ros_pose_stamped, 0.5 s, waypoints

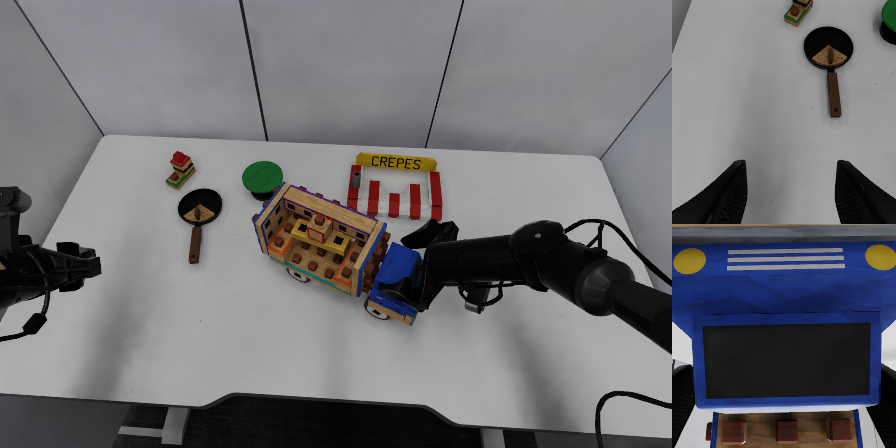R 326 -86 135, 27 66 -70, -92 38 1, 89. L 242 348 252, 62 11 -77, 16 -99 -1, 46. Camera 20 -8 695, 56 4 -83, 7 -100 0
right_pose: {position: {x: 0.3263, y: -0.0855, z: 0.1347}, orientation: {x: -0.511, y: 0.769, z: 0.217, w: 0.317}}
right_gripper: {position: 0.0886}
left_pose: {position: {x: 0.2423, y: 0.3483, z: 0.2523}, orientation: {x: -0.939, y: -0.071, z: -0.335, w: 0.033}}
left_gripper: {position: 0.0465}

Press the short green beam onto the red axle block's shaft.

right_pose: {position: {x: 0.2990, y: -0.1439, z: 0.1832}, orientation: {x: -0.632, y: 0.705, z: 0.140, w: 0.288}}
right_gripper: {position: 0.0892}
left_pose: {position: {x: 0.3713, y: 0.3680, z: 0.2037}, orientation: {x: -0.952, y: 0.038, z: -0.305, w: -0.001}}
left_gripper: {position: 0.0476}
